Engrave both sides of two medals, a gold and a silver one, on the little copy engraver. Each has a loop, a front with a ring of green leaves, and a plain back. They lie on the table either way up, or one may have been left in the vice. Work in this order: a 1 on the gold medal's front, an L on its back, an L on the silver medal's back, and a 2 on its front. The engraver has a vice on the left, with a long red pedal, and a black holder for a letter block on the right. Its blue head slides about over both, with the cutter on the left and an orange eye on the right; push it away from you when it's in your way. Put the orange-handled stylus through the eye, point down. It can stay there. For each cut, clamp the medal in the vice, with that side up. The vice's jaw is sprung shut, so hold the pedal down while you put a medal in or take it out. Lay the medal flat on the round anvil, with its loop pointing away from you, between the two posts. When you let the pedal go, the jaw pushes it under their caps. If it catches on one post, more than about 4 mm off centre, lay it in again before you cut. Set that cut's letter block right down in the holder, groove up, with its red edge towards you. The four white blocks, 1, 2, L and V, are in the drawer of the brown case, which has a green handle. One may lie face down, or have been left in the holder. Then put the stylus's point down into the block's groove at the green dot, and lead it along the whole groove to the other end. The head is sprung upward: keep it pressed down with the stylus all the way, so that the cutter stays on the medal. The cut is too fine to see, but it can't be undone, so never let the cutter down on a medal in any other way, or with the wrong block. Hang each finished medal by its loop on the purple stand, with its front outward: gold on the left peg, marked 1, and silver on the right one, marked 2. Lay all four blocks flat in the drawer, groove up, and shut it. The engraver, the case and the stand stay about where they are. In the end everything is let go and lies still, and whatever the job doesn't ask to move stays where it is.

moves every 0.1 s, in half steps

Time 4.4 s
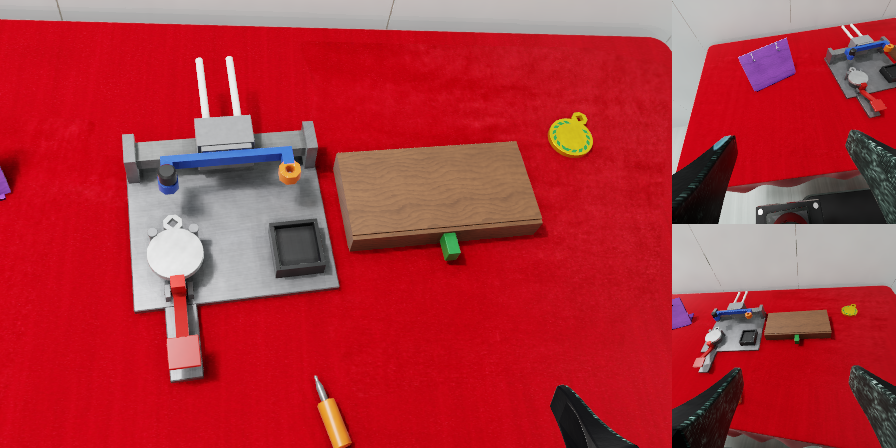C560 R566613283474547584596510524100 L429613266490555583599514503100

R501520510494500499500 L506500503496510504500
R502540522488502499500 L510502503491520505500
R499550534476502496500 L519506506485532509500
R498548542469500493500 L525508507483538508500
R495534548465500490500 L529508509481540510460
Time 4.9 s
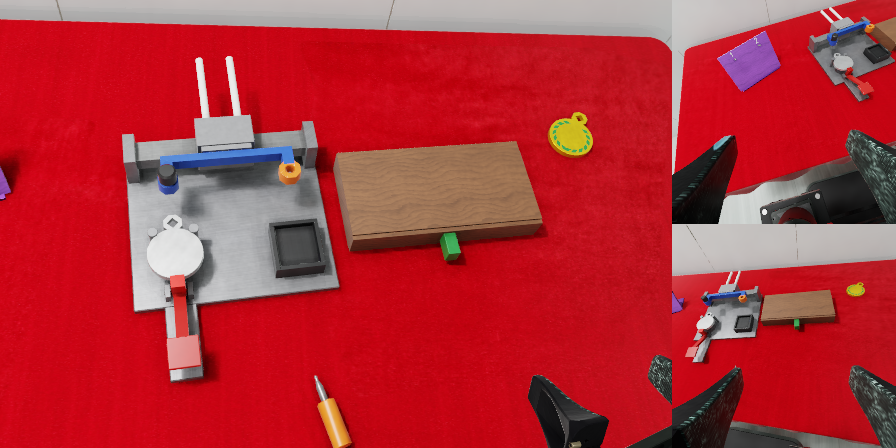C560 R565621288474560576597512523100 L432614266502562579597518484093

R495526550465500488500 L531508509479540512460
R493526554465500488460 L531508509478540514460
R492526557465498486460 L531508509480540514470
R489532565465498486460 L533510509480540514483
R487536571465500486475 L533510509478540514495
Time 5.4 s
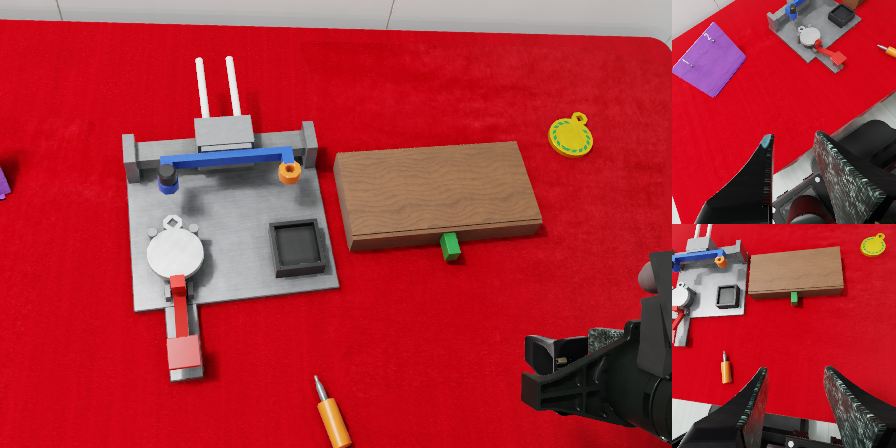C560 R563630297480583553597511520047 L438617268517574565586521454037

R486540575469500487488 L531510511480538516500
R486542579473500487500 L529508511482534514500
R487534567481500488500 L523506510489524511500
R487534567487500489500 L523504510489524511500
R487540571487500491500 L525504511489526511500
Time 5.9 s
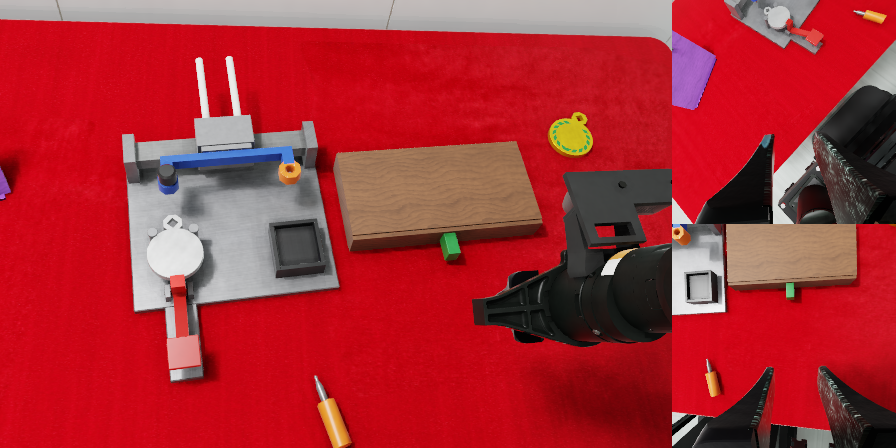C560 R560640310488593534598507517040 L443619269521583552572523435037

R484540577489500491500 L527504511489526513500
R482542579493500491500 L531506507489528511500
R482544579495500491500 L531508507489526511500
R482546581497498494500 L529508509491524513500
R482548581 L531508511491526513500
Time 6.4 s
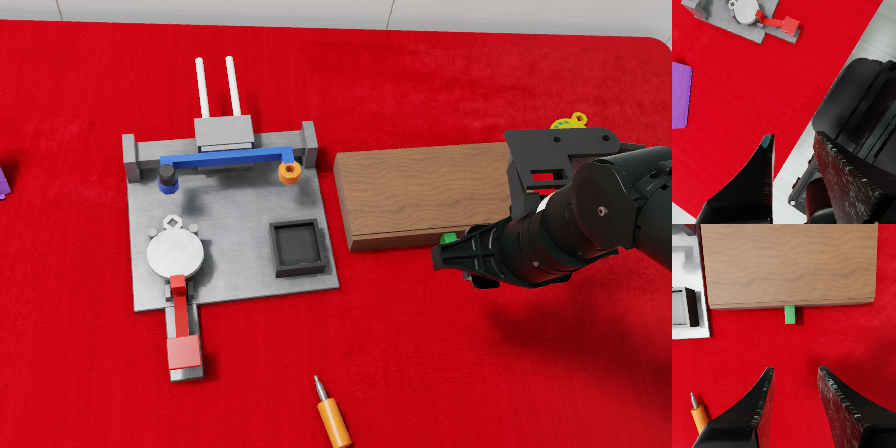C560 R557651324493596525599503516040 L448621270521589539556522420037

R484550579502498496500 L531508513490526515500
R484548575502500496500 L531510513491526513500
R488548561 L537512512490530517500
R489550545502498498500 L543514512490536519500
R493532529 L549516513490540521500
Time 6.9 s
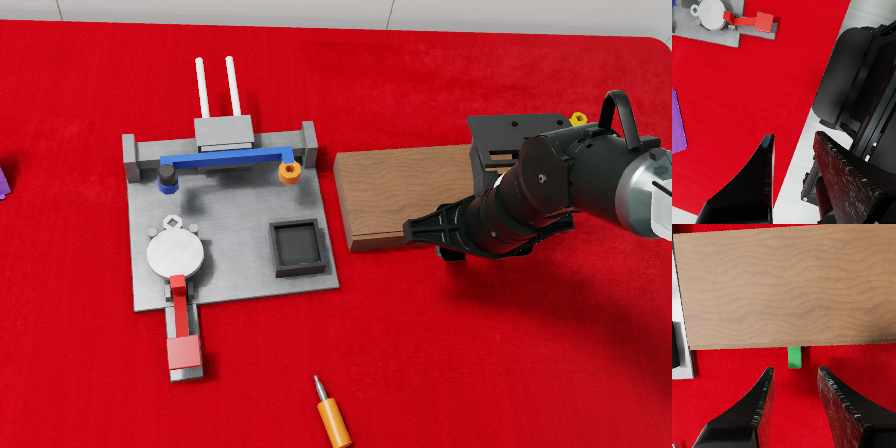C560 R554662334494597524599502516040 L455624272517595527535520409037

R496514520 L551520513490540521500
R496500516 L553522515492542521500
R497498514 L555522516492542521500
R499498512 L557522516494542521500
R499498508 L559524516496544520500
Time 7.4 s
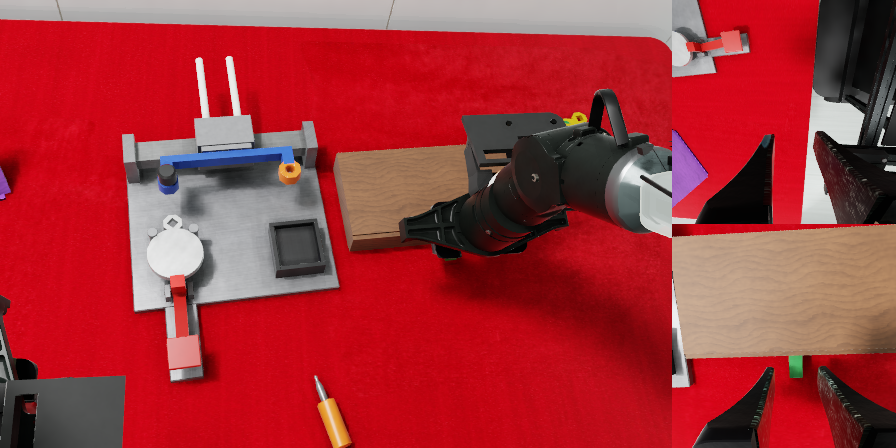C560 R554663336494597525599502517040 L466629274507598516504516401037

R500500504 L563526516496544520500
L565528517496544520500
L569530517498546518500
L569532515498546516500
L573532517500546516500
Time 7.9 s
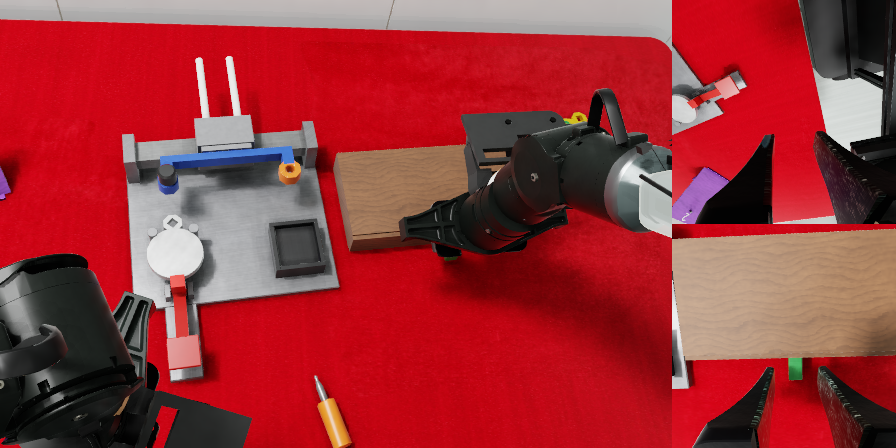C560 R554663336494597525599501517040 L479635277498599513471512405037

L575534518500546516500
L577536518501548514500
L579538518501548514500
L553526511501532508500
L553526511503532508500
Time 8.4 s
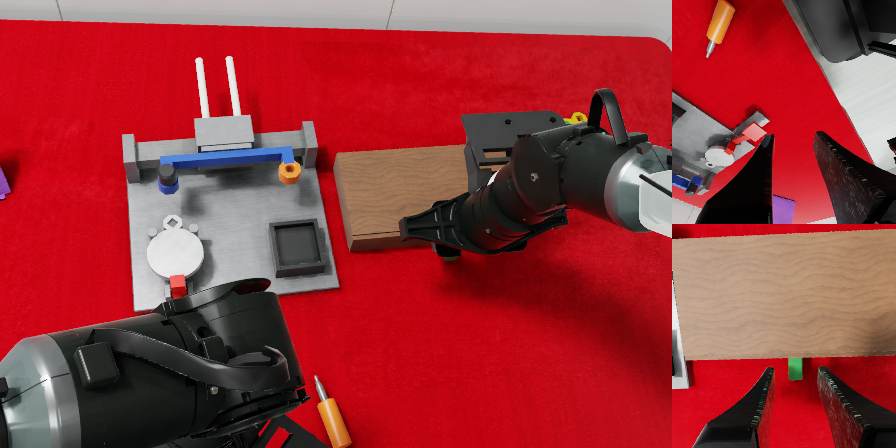C560 R554663336494597525599501517040 L494642281493599515444509417037

L561530514503536508500
L551526511503530508500
L555530512503532508500
L563532514503536508500
L555528512503530506500
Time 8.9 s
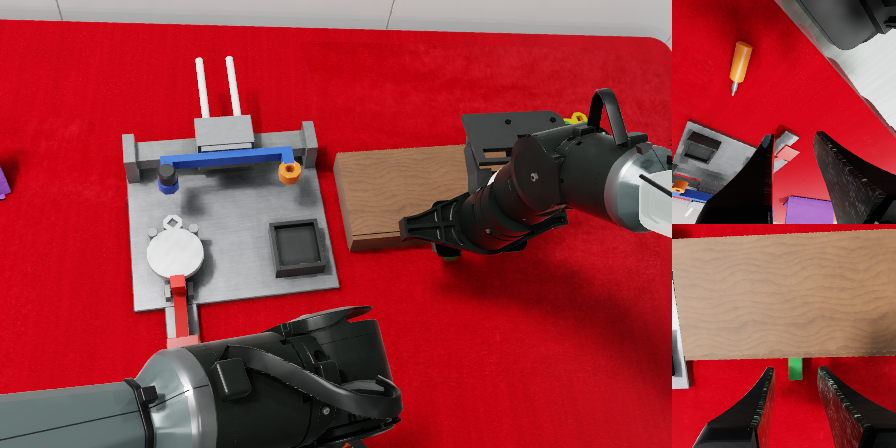C560 R554663336494597525599501517040 L506648284492598519427507432037

L557532512503532506500
L563536514503534506500
L557532512503532506500
L549534509503530506500
L541532508503526506500
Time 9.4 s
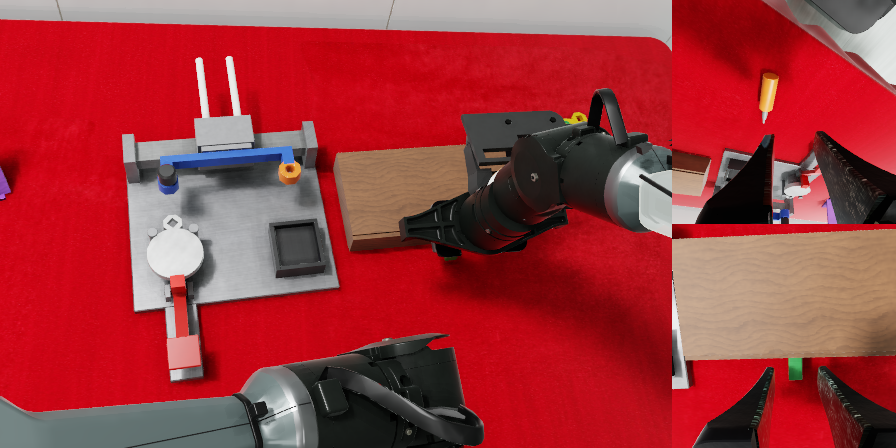C560 R554663336494597525599501517040 L517654286492597522415505448037

L537532508503524506500
L534528505503520506500
L528522505502516504500
L518520502502512504500
L510520501500508504500
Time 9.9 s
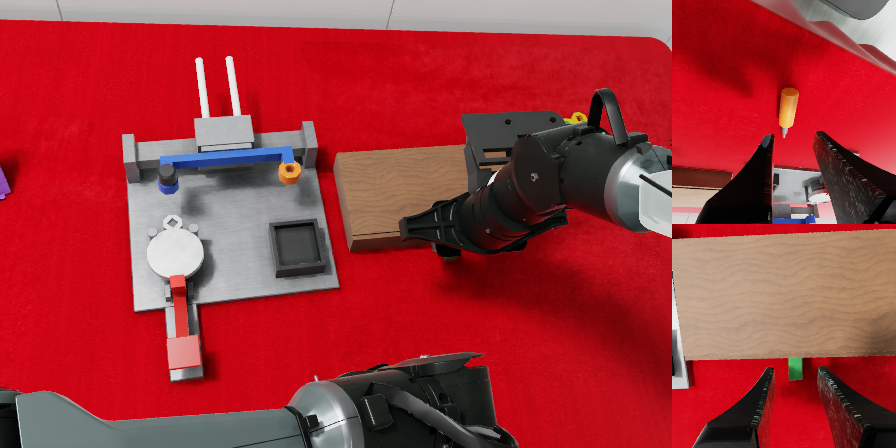C560 R554663336494597525599501517040 L522659288492597525409503458037

L506520499500506504500
L506520499500506504500
L508520499500506504500
L508518499500506504500
L506514499
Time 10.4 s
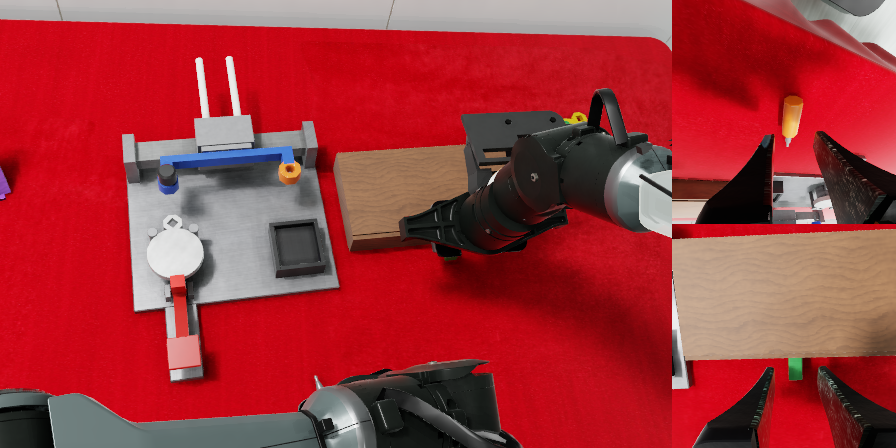C560 R554663336494597525599501517040 L523663288490596524408501460037

L504508498
L502504498
L502502498
hold
L502502498
L502502498
hold
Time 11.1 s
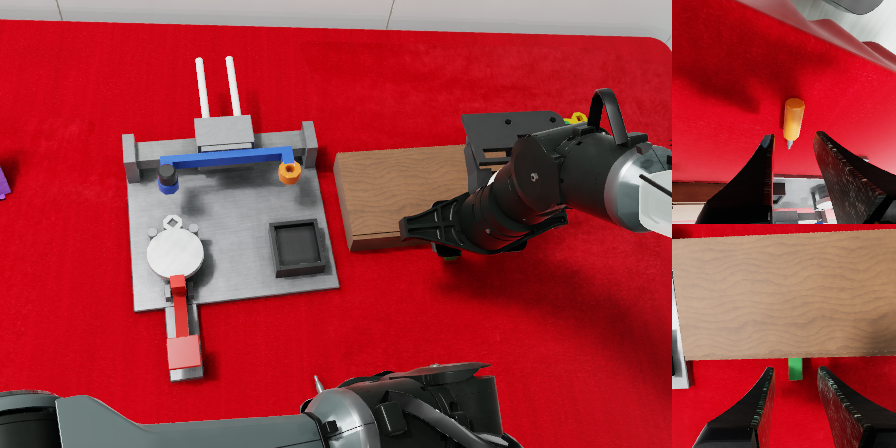C560 R554663336494597525599501517040 L523663288490596524408500461037

hold
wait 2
R502512496 L494512499
R503524490496500500500 L488522499498500502500
R503534492 L490530499
R503540492496500500500 L494534501
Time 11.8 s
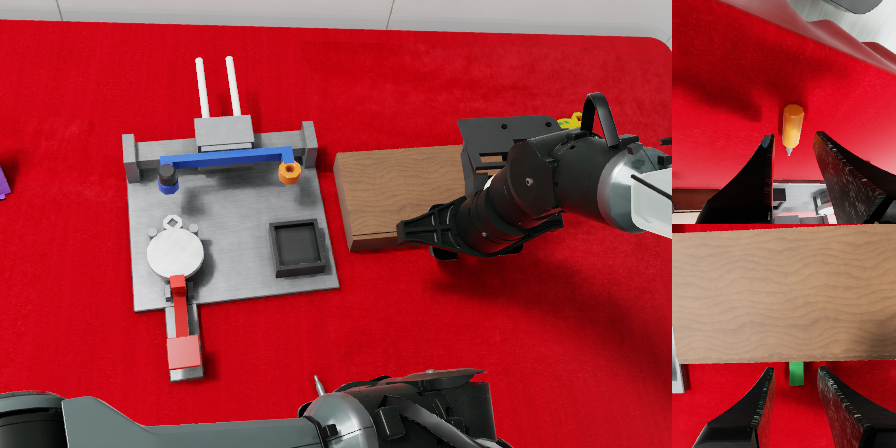C560 R554666336494597525599502517040 L523666287490597524407500462037

R500534496 L498530504
R500526500502500502500 L500524504498500500500
R502516498 L497516506
R504510496 L495508506
R505506494 L494506503
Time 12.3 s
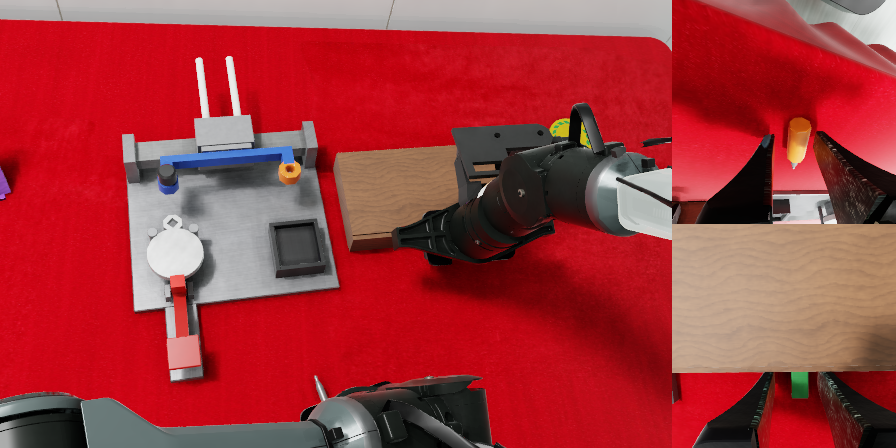C560 R553669337493596527598502518040 L524669287491597524407500463037

R505506492 L494504501
R505506492 L492504503
R505506492 L492504503
R505504494 L494504501
R502502496 L496502502
R500502498498502500466 L498500502500498500470
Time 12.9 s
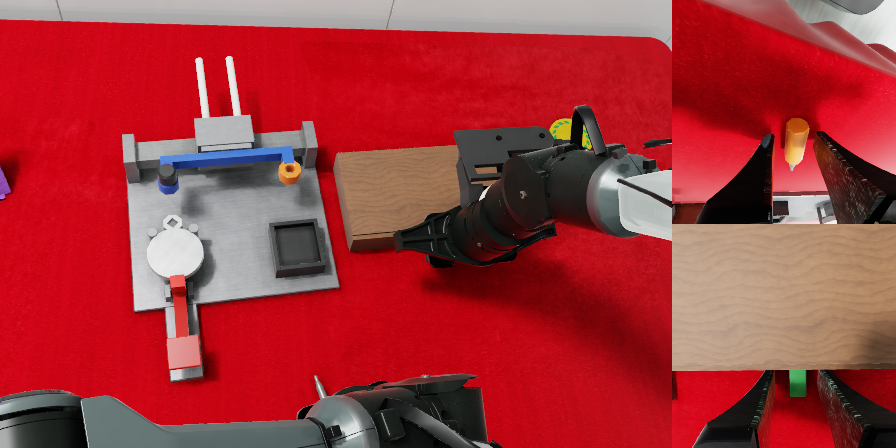C560 R554670336493596526598502518033 L523670288490597524407499463030

R500502498498502500466 L500500500500498500470
R500500498498502500481 L500498500500498500485
R500500498498500500493 L500500500500498500492
R500500498498500500493 L500500500500498500492
R500500498498500500493 L500500500500498500492
R500496482500500500490 L498476498502496496490
R498492464502498500490 L498454498505492494490
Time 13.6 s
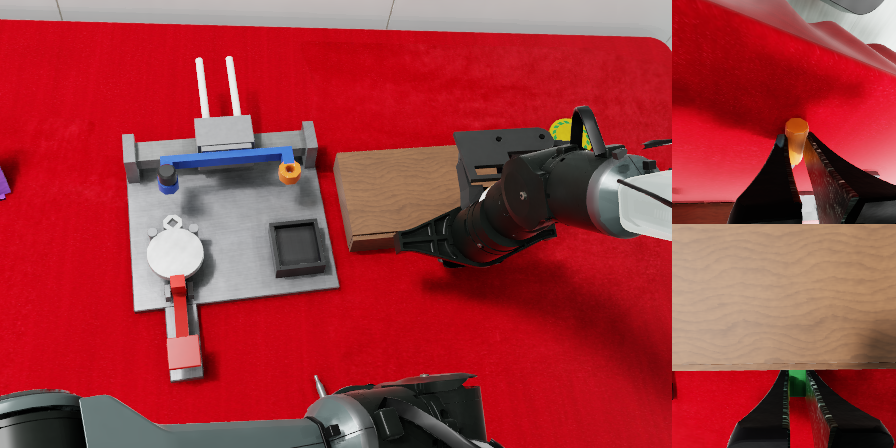C560 R554670335493596526598502518014 L523669288490597524407500462016

R504494438 L499442510510486483490
R510496421 L500440522515482473490
R506494444 L500460518512486479490
R506494444 L501466526513484475490
R507496434 L501468532515482469490
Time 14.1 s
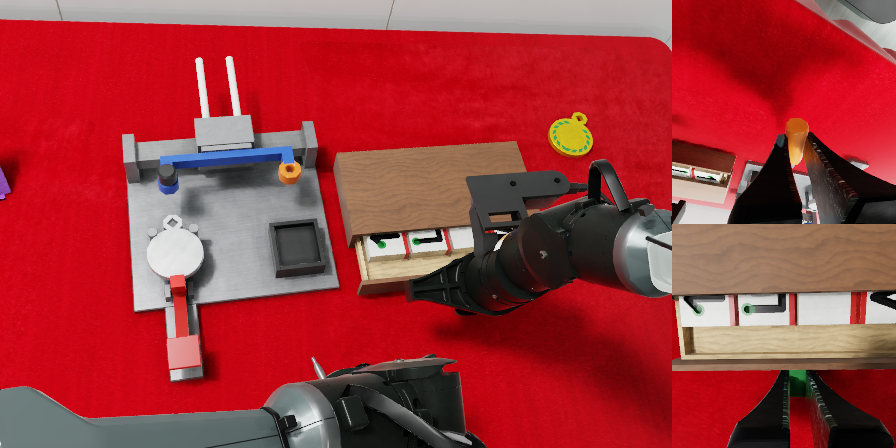C560 R556670322494597525598502518014 L522661290500595530413515453016

R505496448 L499474526513486475490
R506500456502502502490 L501470532513484471490
R508502457500502500490 L502468536512482465490
R505502466 L500464542512478459490
R504500480 L499462546512476457490
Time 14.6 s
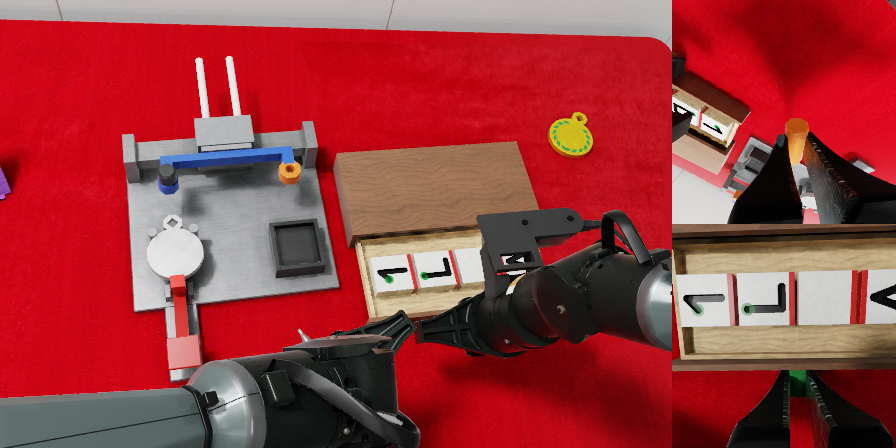C560 R558670313494597525598501518014 L520656297515591538426535443016

R501500492 L499462546510476457490
R501500494 L501462546508476457490
R499500494500502502519 L502464544507476454490
R499500494500502502519 L502464544507476454490
R498476498500500500513 L502464544505478454490
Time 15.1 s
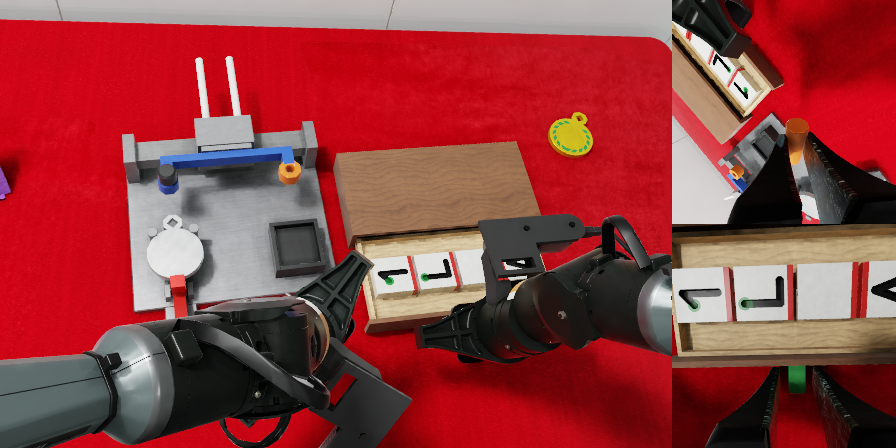C560 R558670312494597525599502517031 L518651306532583546450556434016

R495452506500498498500 L502462544503478454490
R496430516492498497521 L502462542500480456490
R498418522484500496521 L502464538500482460490
R498424522482498496509 L503470530499486466490
R498428520480498496500 L503468532498486464490
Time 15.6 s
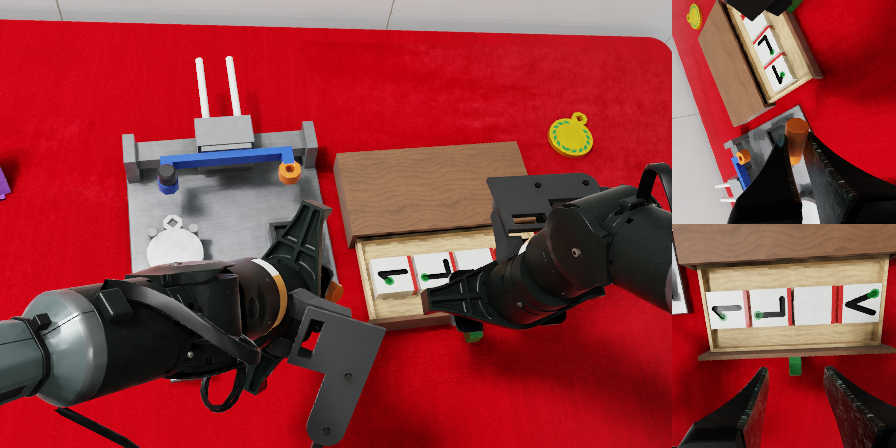C560 R557657315496599517599501515052 L516647315544574551476565428016

R498430524478496496500 L502466536496484459490
R498452518484496496500 L500462540495482455490
R499478508490496499500 L500460542495482453490
R502496502494496499500 L500468542491484453490
R502498504 L500476542489484455490
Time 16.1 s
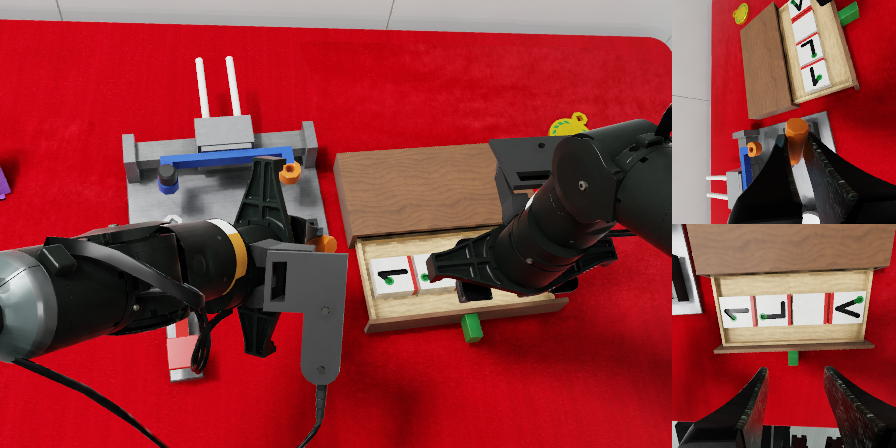C560 R557650317498600509599501516052 L514642324555563555505563423016

R499498508 L500474542487486454490
R499498508 L500476542485486454490
R499498506 L502472544485490452490
L503466547485490452490
L503464547485492452490
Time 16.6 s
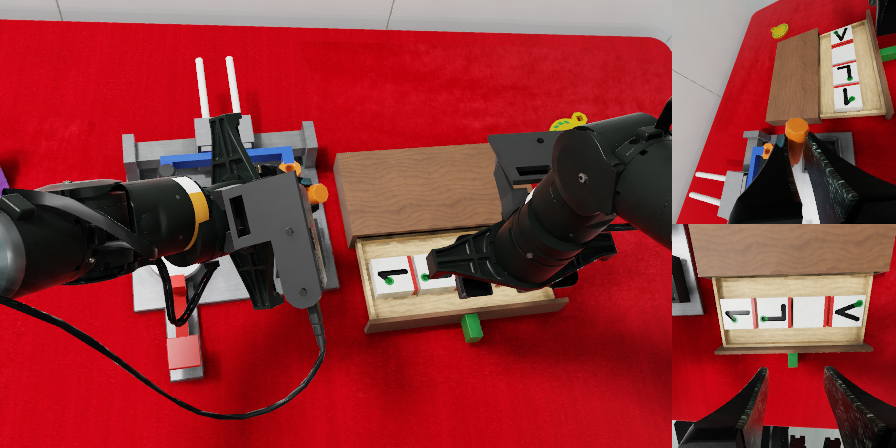C560 R557650317498600509598501518052 L512639334566550556531550419016

L503464547483494452490
L501466546483496452490
L502468544481498452490
L502472544481500452490
L500472544479502454490
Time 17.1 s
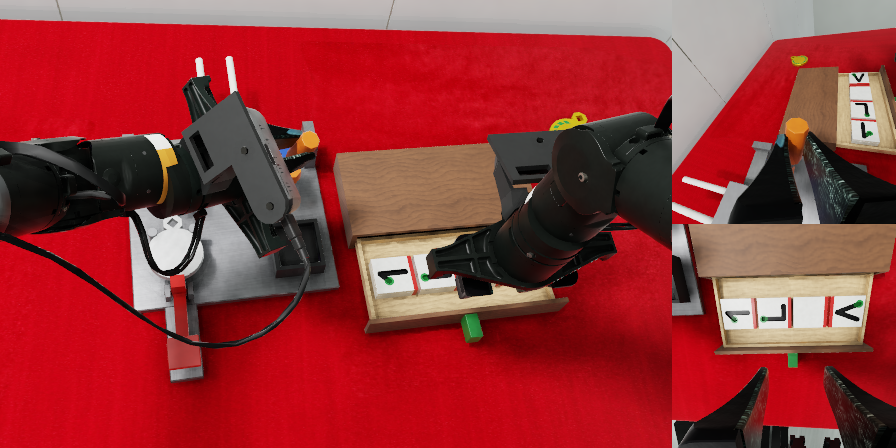C560 R557650318498600508598501518052 L510636345576536554547526416016

L503478526487504467490
L504488522485506470490
L504494521485508472490
L504496519487506475490
L501502510490504483490
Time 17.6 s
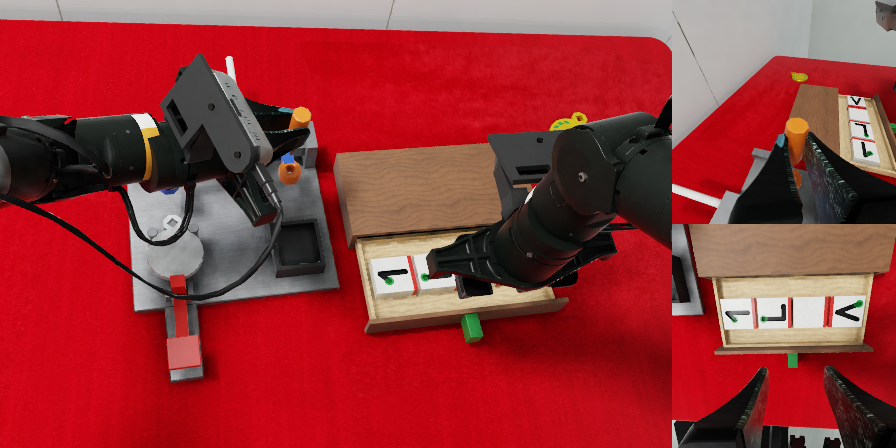C560 R557650318498600508598501518052 L509637350582528550550507414016

L506502501493504489490
L506504497495506491490
L506504497497506494490
L504504498497504494490
L504504498497504494490
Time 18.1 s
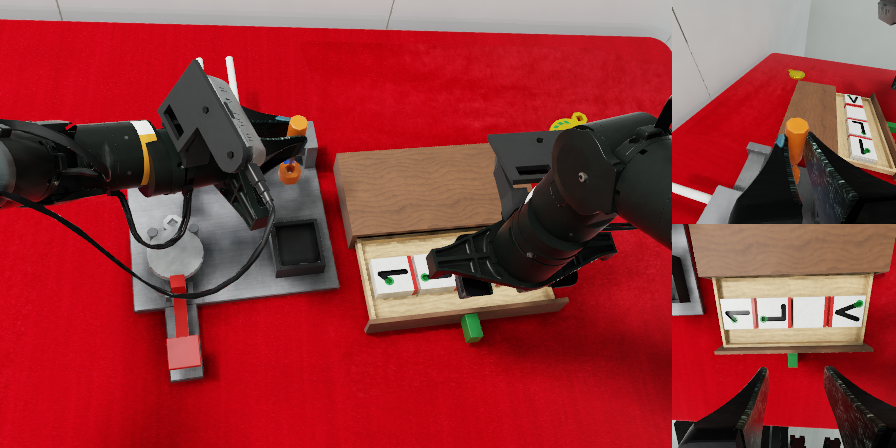C560 R557650318498600508598501518052 L509640350583528547549502413016

L504498498499504494490
L506492499501504494490
L506488499
L506486499
L506486499
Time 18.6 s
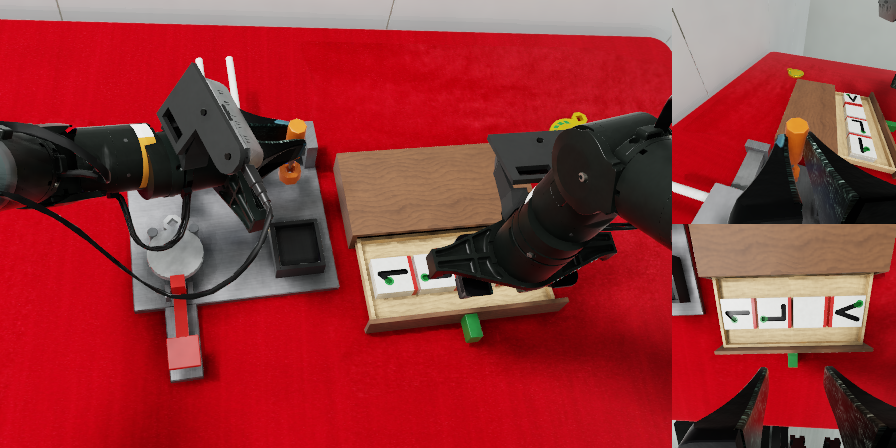C560 R557650318498600508598501518052 L509641350584528547548501412016

L506488499
L504490500
L504494500
hold
hold
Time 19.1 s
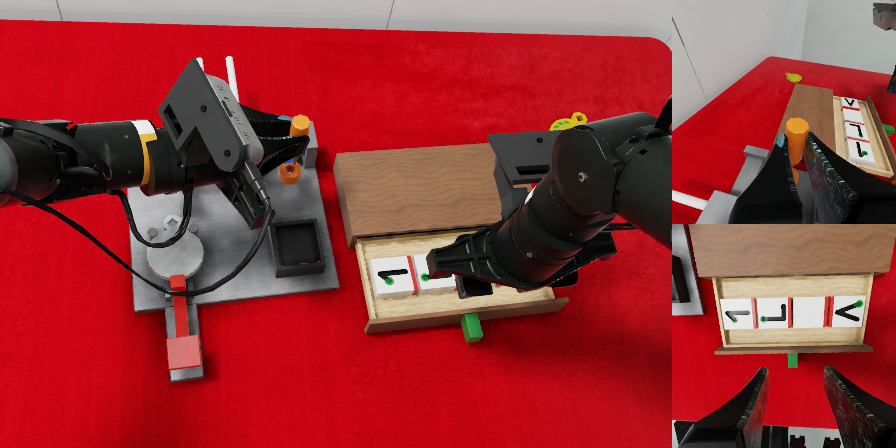C560 R557650318498600508598501518052 L509640350585526546547500412016

hold
hold
L498498500
L494498501
L494498501
L496498502
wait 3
R494496499500490500500 L500510500498498500490
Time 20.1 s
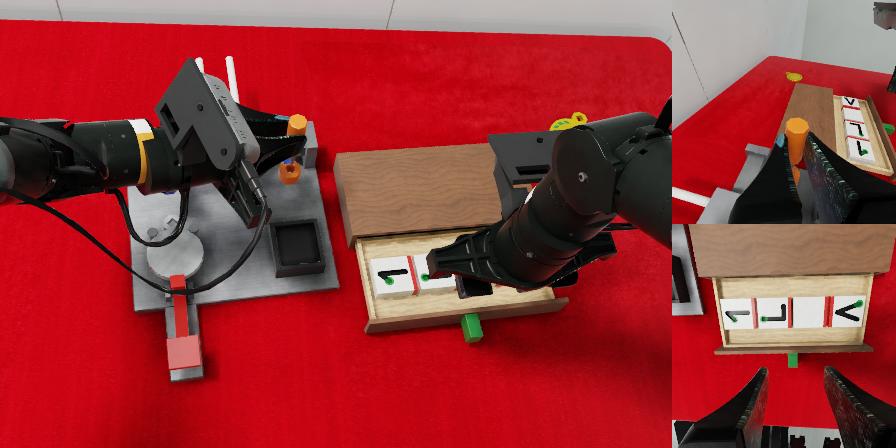C560 R557649318498600508598501518052 L509640350585526546547500412016

R488492501500478498500 L500520498496498502490
R482490502500466498500 L498528498
R478490504498458498500 L498534498494500501490
R475494506498452498500 L500532500
R473498507498450498500 L504524504496498502490
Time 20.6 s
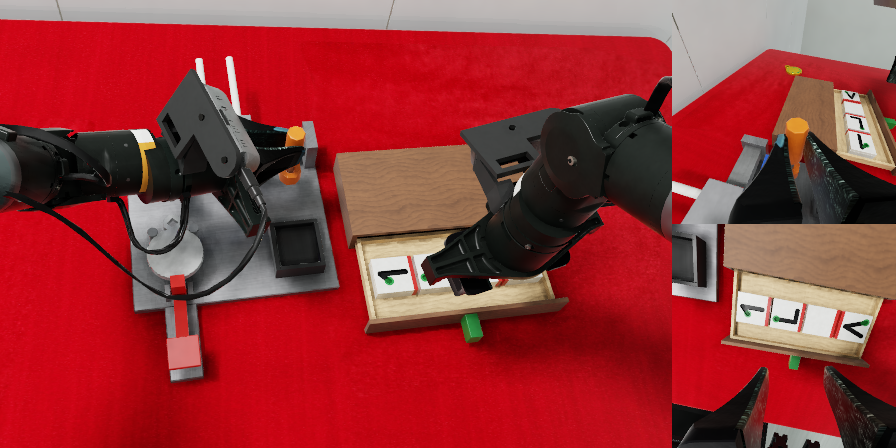C560 R554648319497600507592500540052 L509645350585528545547498412016

R471504507498450496500 L504522504
R471506507498452496500 L504524504498500502490
R471508507498452496500 L504520502
R473508507498452498500 L504512502
R473510509500450498500 L502504500
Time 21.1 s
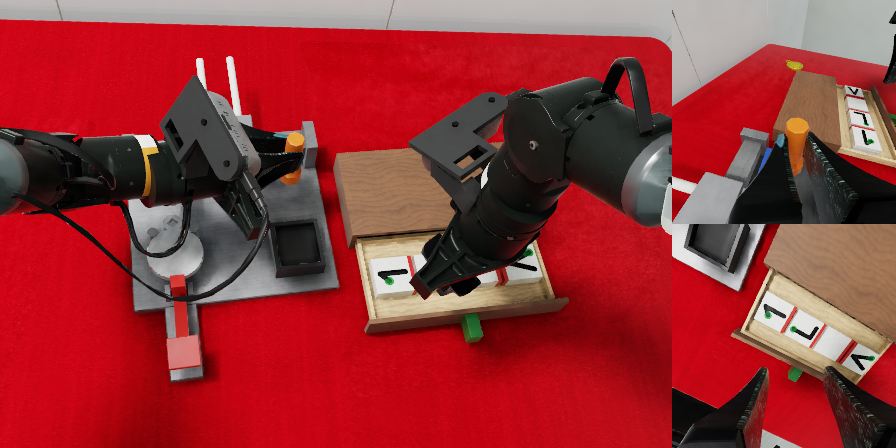C560 R549649321497600505574499568052 L509648351585529544547497412016

R473510509500450498500
R473510511500450498500 L502504498
R471510513502450498500 L502502500
R471512513502450498500 L502502498
R470512515504450496500
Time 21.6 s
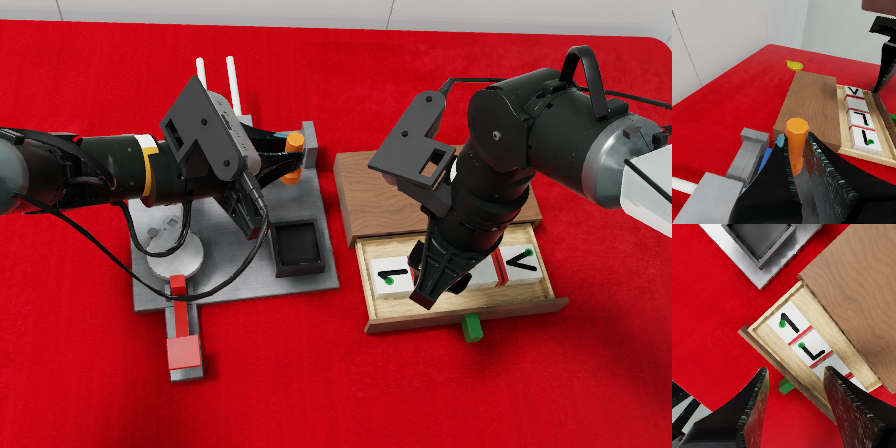C560 R544652323497600502547499588052 L509648351585529544547497412016

R474514515504450496500
R476514516504450496500
R476514516504450496500
R476514516504450496500
R476516514502450496500
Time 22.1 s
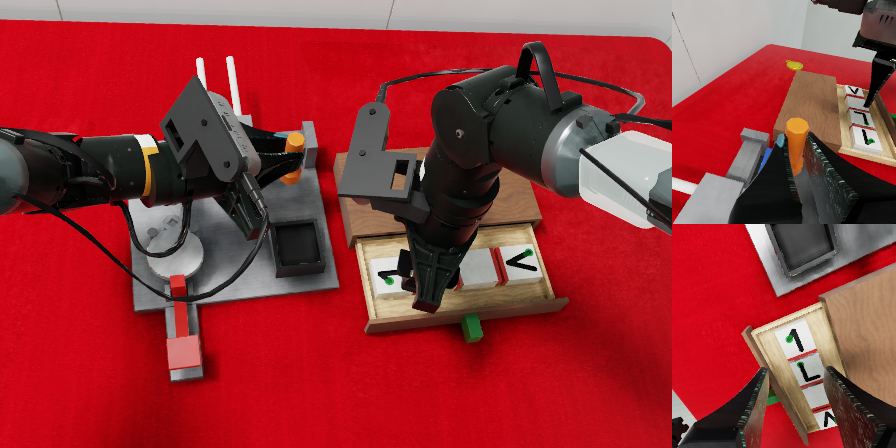C560 R540655325498600501517500599052 L509648351585529544547497412016

R476518514502450496500
R483522512502452498500
R487522513504458498500
R491518511504468498500
R491516507504478498500
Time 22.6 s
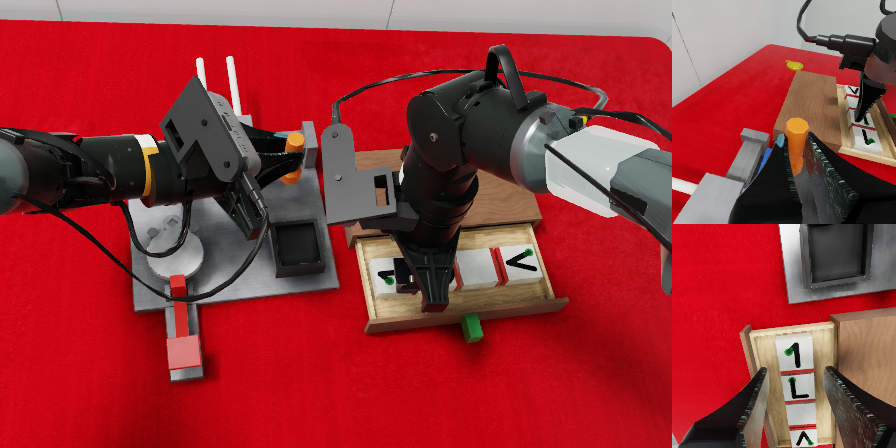C560 R538659326499600499491501600052 L509648351585529544547497412016

R493516505502484498500
R496516504502486498500
R498518502502488498500
R498514502502490500500
R498510500502492500500
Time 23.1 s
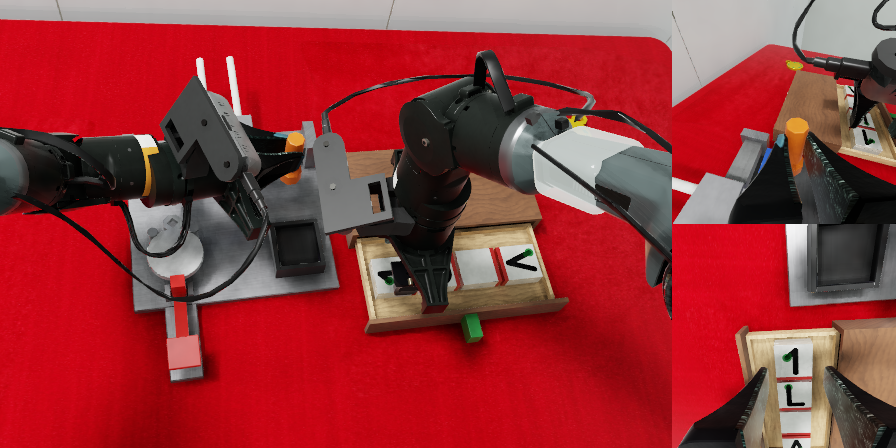C560 R538661327499600499485501599052 L509648351585529544547497412016

R500506498502494498500
R500506496
R500506496
R500506496
R500504498
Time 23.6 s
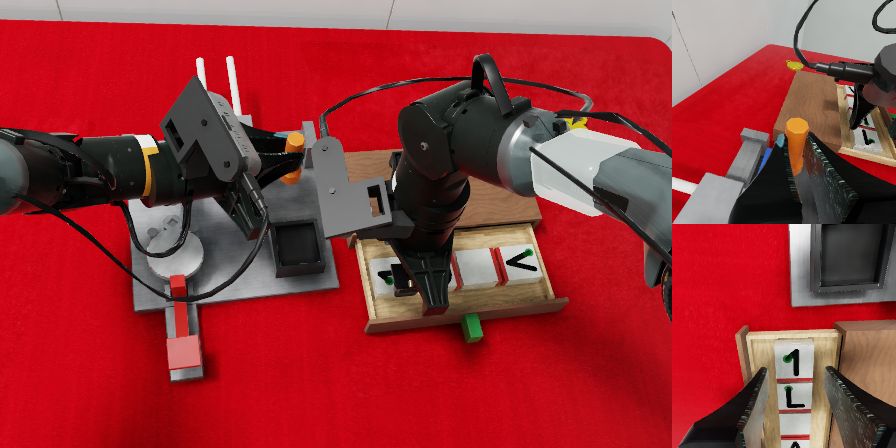C560 R538662327500600499484501599052 L509648351585529545547497412016

hold
hold
hold
L500502500500500502521
L500500500500500500521
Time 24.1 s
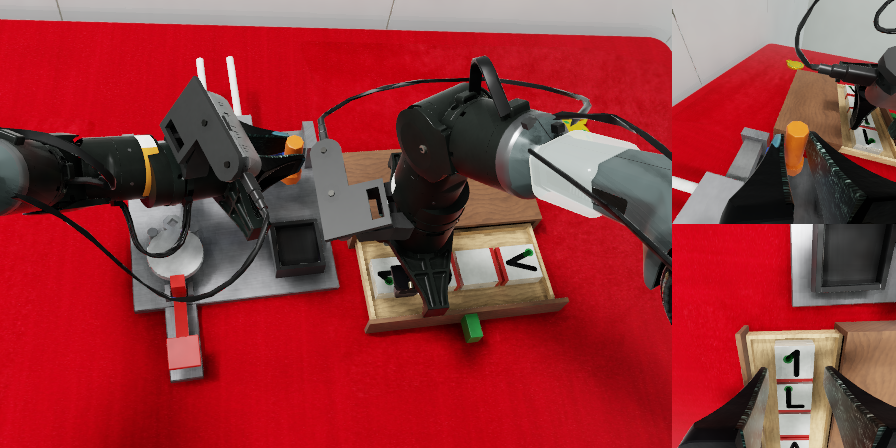C560 R538662327500600499483500599052 L509648351584530545548497412028

L500500500500500500514
hold
hold
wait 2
R500508500 L487482491498498498500
R500514500 L470466481498496496500
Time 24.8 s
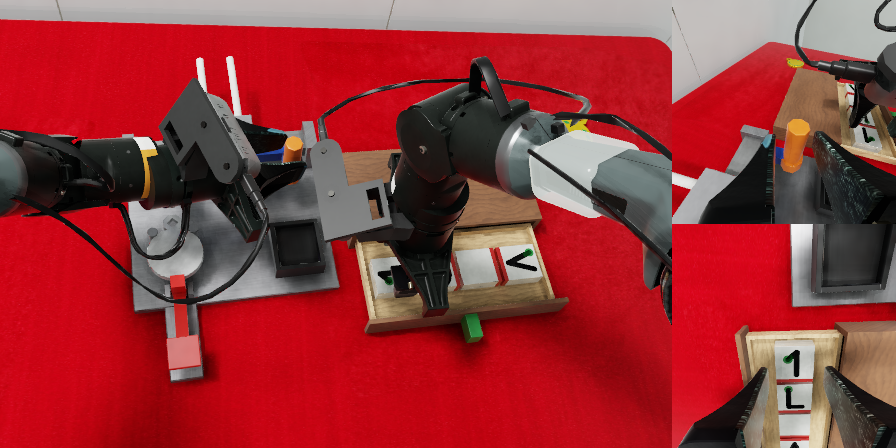C560 R538663327500600500483500599052 L508648350584531545548497412035

R500524500 L456460475498486500500
R500528500 L446460480497478506500
R498526500 L450470481495472514500
R500522500 L454484479492466521500
R500514500 L454494479489464525500
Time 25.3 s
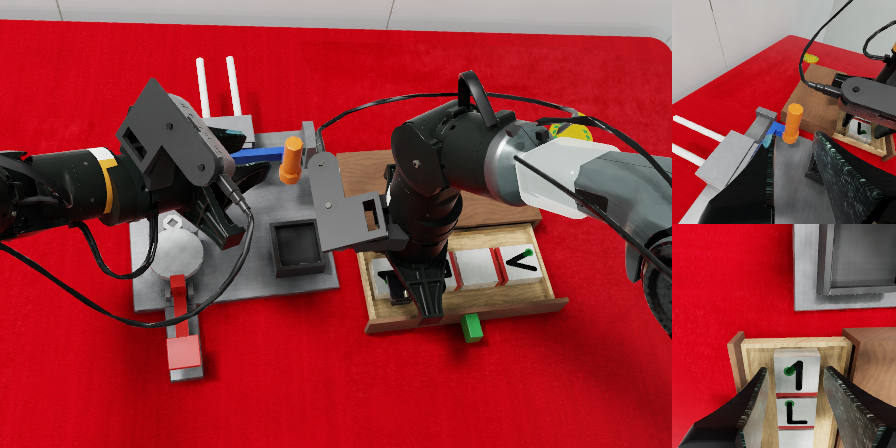C560 R538667327500600500482500598052 L498642345572539557563497422035

R500506500 L456498477487464525500
L452502477485464525539
L448504477483464524539
R500502500498502500473 L446504476482464522524
R500502500498502500473 L446506474480464522505
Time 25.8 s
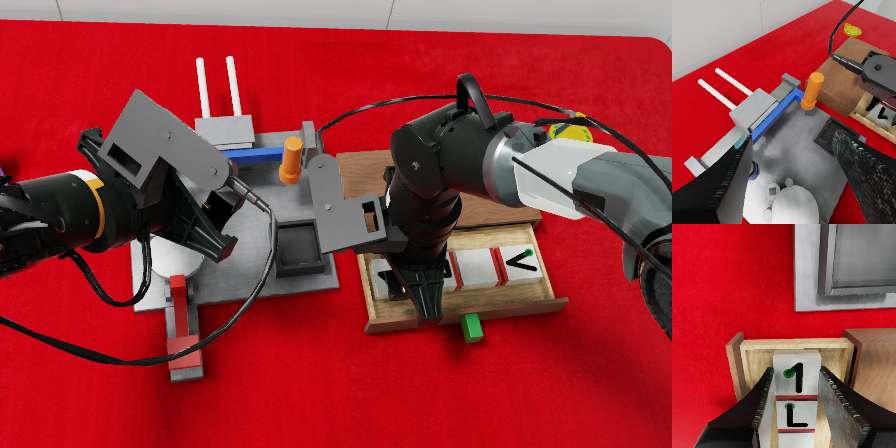C560 R538668326500600500482500598039 L488643340548557567580502441073

R498478502500502502486 L448502477480466520500
R496456504502500502486 L452498479478466518500
R492440503500510504486 L452500477476466516500
R486430501499518506490 L452502475473466513500
R482438502499530508490 L454500477471466509500
